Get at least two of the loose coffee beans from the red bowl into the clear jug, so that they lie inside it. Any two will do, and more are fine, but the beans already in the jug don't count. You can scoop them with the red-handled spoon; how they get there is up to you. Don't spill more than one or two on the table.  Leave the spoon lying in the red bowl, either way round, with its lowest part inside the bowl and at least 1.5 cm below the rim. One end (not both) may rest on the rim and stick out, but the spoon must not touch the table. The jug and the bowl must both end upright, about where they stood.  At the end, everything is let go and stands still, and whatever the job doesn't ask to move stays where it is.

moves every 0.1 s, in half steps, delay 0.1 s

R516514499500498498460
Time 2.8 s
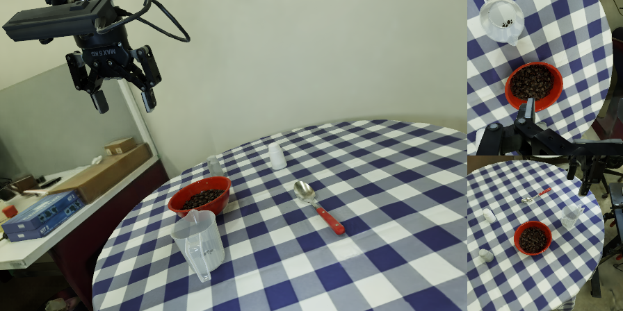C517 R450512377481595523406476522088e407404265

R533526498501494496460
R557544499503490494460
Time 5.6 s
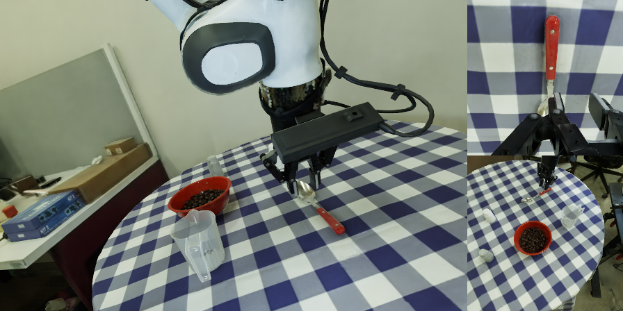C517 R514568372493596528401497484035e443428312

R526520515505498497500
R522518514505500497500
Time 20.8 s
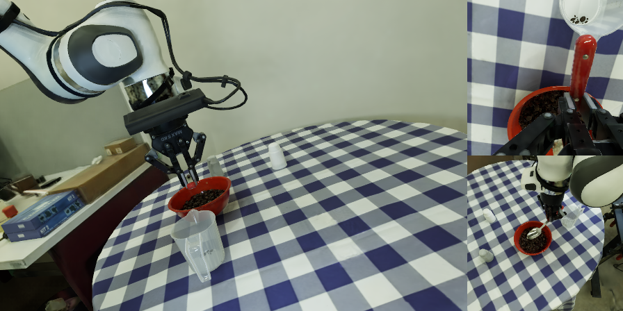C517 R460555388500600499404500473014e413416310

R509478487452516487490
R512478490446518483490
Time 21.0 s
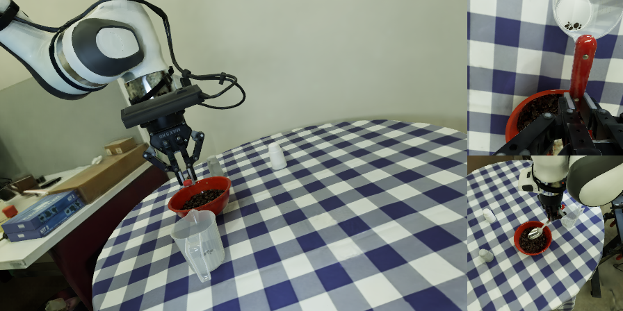C517 R460554387500600491403497475014e413416311

R520480494443520481490
R525484497441520480490
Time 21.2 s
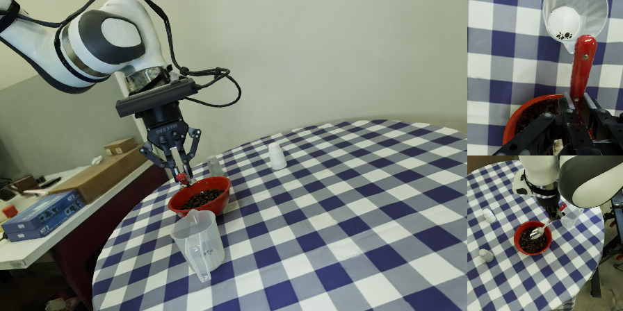C517 R458551386500597476402495481014e411419315

R531486500439520480490
R532492504445516481490
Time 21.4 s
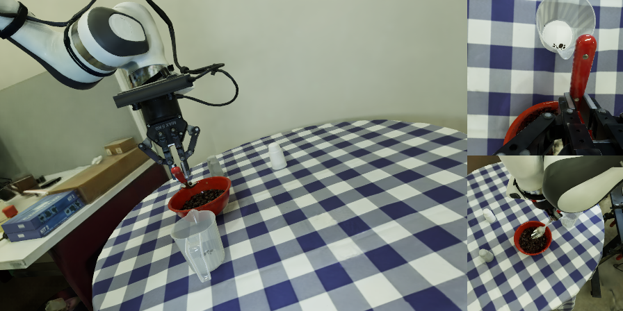C517 R458550386500593464401494486014e411422321

R535498507449514480490
R533528506463510481490
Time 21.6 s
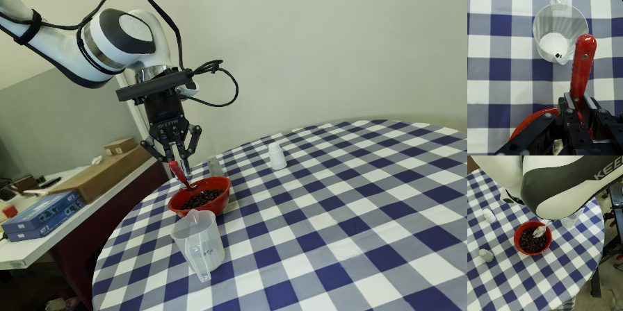C517 R458550386499590456401494489014e410426325

R532554502475506483490
R529558497482504486490
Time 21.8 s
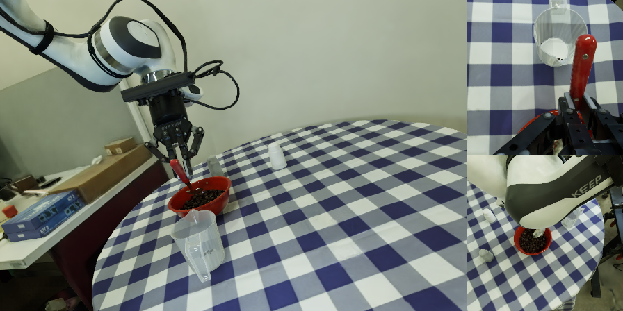C517 R460553387501586448400496491014e410432331

R523550496488504489490
R518528501492504490490
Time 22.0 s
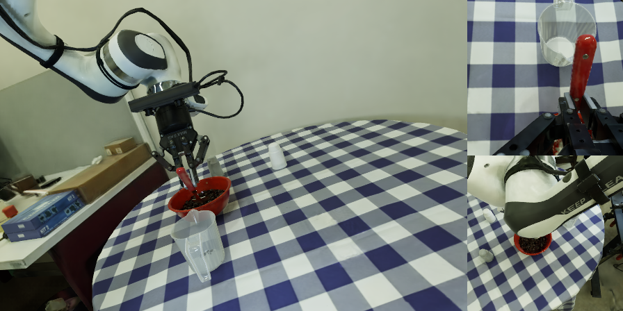C517 R461558386502584445400497491014e410436334

R513510509496504491490
R508502514498504491490
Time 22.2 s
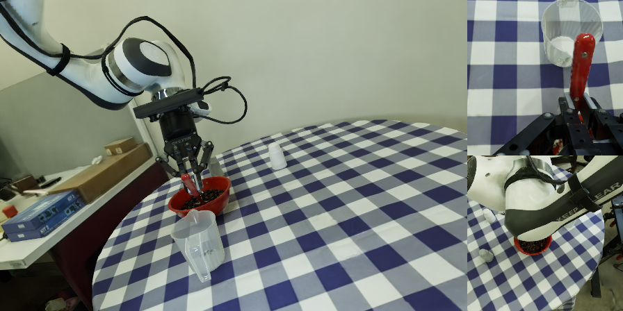C517 R462560387503583445400497491014e410438335

R505500515497504493490
R503500525497506493490
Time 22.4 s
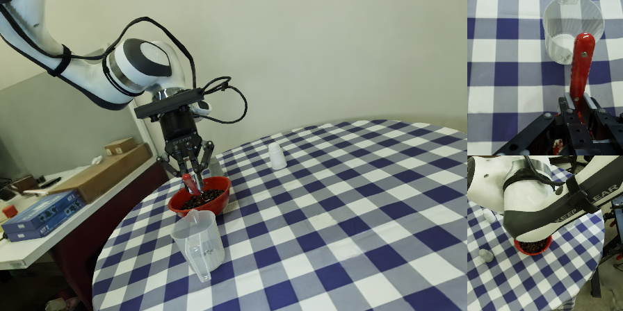C517 R462560388503584445400497490014e410438336

R504502533497506493490
R503502537497506493490
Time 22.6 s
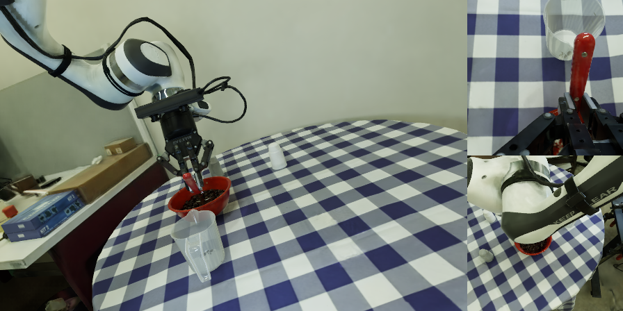C517 R461560391504584446401498490014e410439336

R502502541497506495490
R500502541495506495490
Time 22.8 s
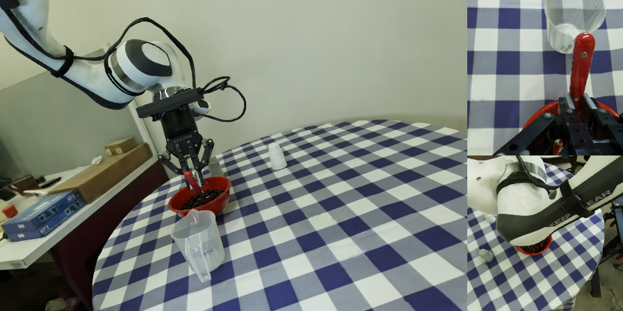C517 R461560394504585447401498490014e411441338

R502502543497506495490
R504500521505506495490
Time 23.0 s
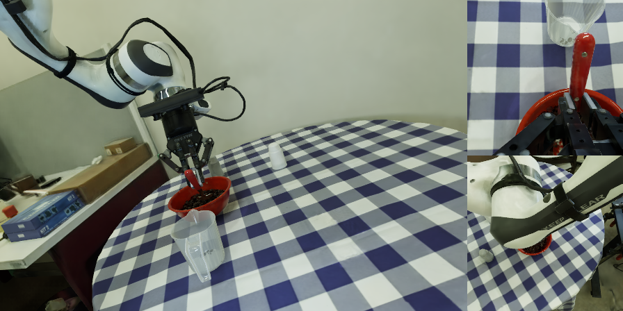C517 R461560397504585447401498490014e411443339

R506498501513508496490
R507496477527508497490
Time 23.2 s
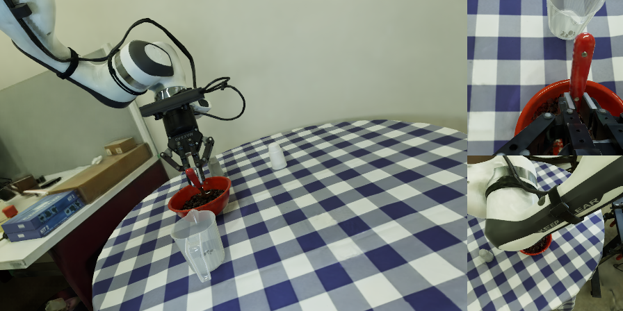C517 R461561399504586449401498490014e411443339

R506492458539508499490
R499482443547506501490
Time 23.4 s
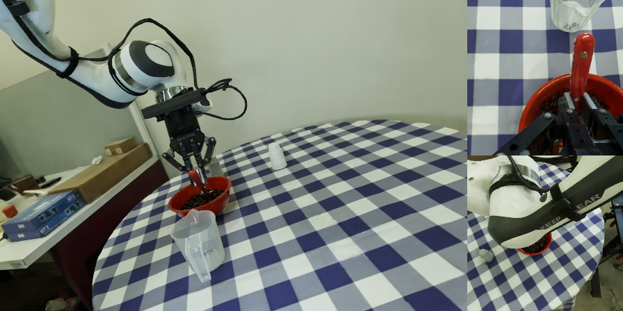C517 R462562400504589454400499490014e411441338

R492472435546504503490
R486468436538504503490
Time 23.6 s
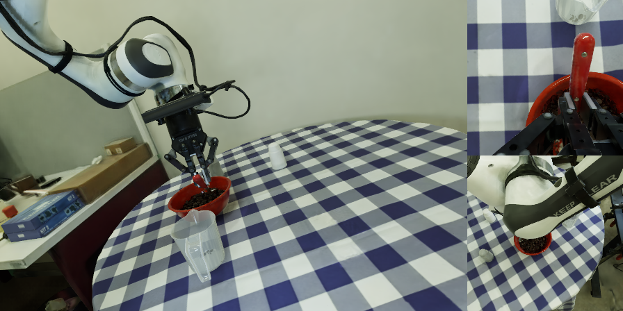C517 R464562398504593464400501492014e412435333

R481470441534502504490
R481476450532502504490
